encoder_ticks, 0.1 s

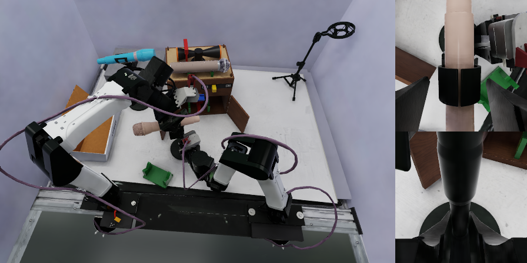R joints 68 120 34 79 35 4, 251 63 55, 84 54 -10, 54 -84 1, 17. L joints -34 83 83 -60 20 29, 244 87 220, 19 -53 -82, -93 -36 2, 64. Camera -188 -13 849, 53 2 -85, 7 -100 2
2821,3412,2433,2942,2452,2090,17,1656,2991,2993,1361,2271,2372,64

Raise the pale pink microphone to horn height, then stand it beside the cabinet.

2819,3400,2432,2925,2462,2098,0,1647,2986,2988,1362,2251,2371,65
